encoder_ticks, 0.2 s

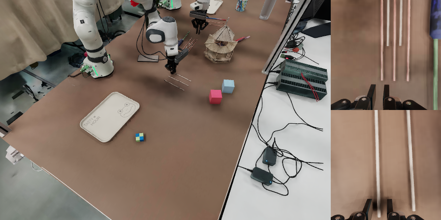R joints 48 21 -17 -144 9 169 32, 431 -307 14, 11 -2 -99, -15 -99 0, 24. L joints 9 35 -50 -123 39 145 21, 420 133 67, 0 -10 -99, -100 -2 0, 15. Camera 857 -1141 858, -30 50 -81, 87 49 -2
2591,2289,1852,415,2148,3968,2415,24,2147,2450,1475,644,2497,3699,2291,15

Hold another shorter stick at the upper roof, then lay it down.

2587,2289,1855,416,2150,3968,2413,0,2169,2443,1458,637,2483,3702,2307,27
